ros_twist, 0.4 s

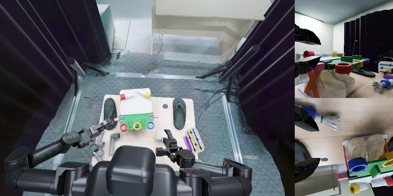R 316 -177 113, 73 28 -63, 66 -4 75, 68. L 358 208 217, 61 -79 2, 1 -1 -100, 30. Camera 58 -46 1233, 44 1 -90, 5 -100 1

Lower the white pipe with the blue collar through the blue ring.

right_twist: {linear: {x: -0.043, y: -0.016, z: -0.040}, angular: {x: -0.09, y: 0.62, z: -0.31}}
right_gripper: {position: 0.068}
left_twist: {linear: {x: -0.003, y: -0.004, z: 0.000}, angular: {x: -0.01, y: 0.00, z: -0.01}}
left_gripper: {position: 0.031}
